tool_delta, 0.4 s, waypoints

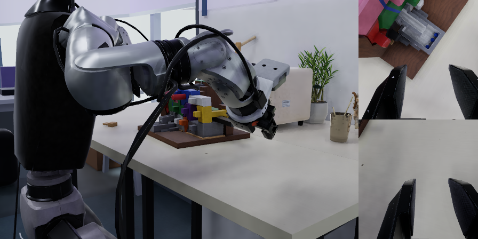R 142 137 620, 42 59 70, 74 22 -63, 34. L -104 120 1033, 40 90 -19, -43 0 -90, 44. Camera 236, 0 19 98, 100 0 0

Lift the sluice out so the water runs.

R500500500500500500500 L509504505500517501500
